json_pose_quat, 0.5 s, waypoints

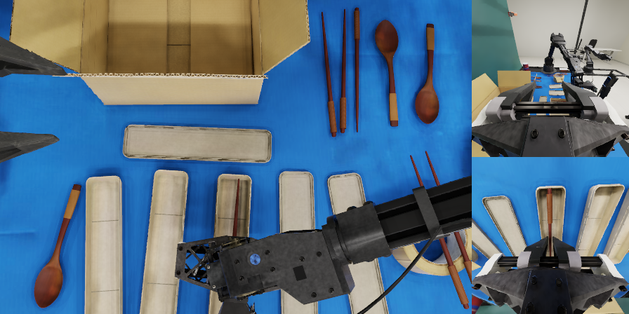R -150 3 32, -1 4 -100, 7 100 3, 5. L -3 180 299, -1 -100 -1, -100 1 3, 61. Camera -135 12 681, 21 -2 -98, 1 -100 2
{"right": {"position": [-0.150, 0.003, 0.032], "rotation": [0.005, -0.033, -0.999, -0.017], "gripper": 0.005}, "left": {"position": [-0.003, 0.180, 0.299], "rotation": [0.508, 0.510, -0.497, 0.485], "gripper": 0.061}}

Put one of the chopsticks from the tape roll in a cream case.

{"right": {"position": [-0.154, -0.002, 0.021], "rotation": [-0.001, -0.027, -1.000, -0.006], "gripper": 0.020}, "left": {"position": [-0.003, 0.179, 0.299]}}
